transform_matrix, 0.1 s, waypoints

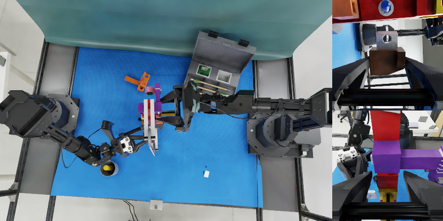R -2 12 290, -12 96 -25, 99 12 -1, 47. L -81 42 178, 42 -91 3, -7 0 100, 48. Camera -195 -21 1047, 25 1 -97, 8 -100 1
right matrix: -0.020 0.993 -0.120 -0.002 0.249 0.121 0.961 0.012 0.968 -0.011 -0.249 0.290; gripper: 0.047
left matrix: 0.904 -0.070 0.423 -0.081 0.424 0.001 -0.906 0.042 0.063 0.998 0.031 0.178; gripper: 0.048

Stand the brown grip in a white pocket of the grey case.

right matrix: -0.023 0.992 -0.121 -0.002 0.248 0.123 0.961 0.012 0.968 -0.008 -0.249 0.290; gripper: 0.050
left matrix: 0.899 -0.063 0.434 -0.086 0.435 0.007 -0.900 0.087 0.054 0.998 0.034 0.180; gripper: 0.004
